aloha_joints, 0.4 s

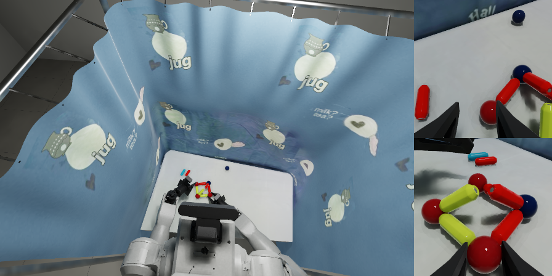R joints 13 -38 40 106 -18 -2 6, 374 -17 24, 59 73 -34, 78 -63 0, 34. L joints -23 9 -4 -115 -12 27 36, 443 113 77, 67 -53 -52, -62 -78 0, 38. Camera 53 12 1400, 49 2 -87, 9 -100 2
[-0.401, 0.151, -0.077, -2.002, -0.209, 0.472, 0.632, 0.42, 0.222, -0.670, 0.693, 1.858, -0.310, -0.027, 0.109, 0.37]

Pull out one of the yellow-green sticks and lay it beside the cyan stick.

[-0.462, 0.188, -0.113, -2.033, -0.211, 0.411, 0.668, 0.43, 0.224, -0.667, 0.690, 1.859, -0.312, -0.022, 0.107, 0.30]
